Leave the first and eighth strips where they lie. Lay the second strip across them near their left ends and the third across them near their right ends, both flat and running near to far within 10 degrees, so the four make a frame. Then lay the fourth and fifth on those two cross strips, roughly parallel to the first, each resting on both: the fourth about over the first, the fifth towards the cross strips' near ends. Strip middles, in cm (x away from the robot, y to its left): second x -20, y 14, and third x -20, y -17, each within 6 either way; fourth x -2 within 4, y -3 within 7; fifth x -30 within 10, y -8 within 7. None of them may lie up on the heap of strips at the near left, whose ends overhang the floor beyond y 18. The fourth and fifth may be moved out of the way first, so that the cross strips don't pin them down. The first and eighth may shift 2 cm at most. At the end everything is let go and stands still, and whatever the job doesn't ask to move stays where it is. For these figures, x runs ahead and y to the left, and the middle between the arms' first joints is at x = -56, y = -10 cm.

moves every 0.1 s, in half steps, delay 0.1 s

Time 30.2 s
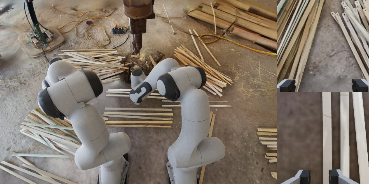C558 R494778418500600500507500600024e544644355 L383740408500600500502500600078e439622328

hold
R500506500
R500514500
R500518500
R500522500
R498518502
R498514502
R498510502
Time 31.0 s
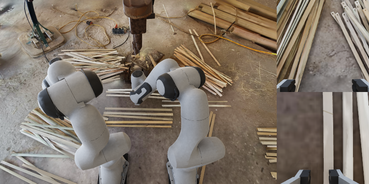C558 R494781417500600500507500600024e543646356 L383740408500600500502500600078e439622328

R498508502
R498504502
hold
hold
hold
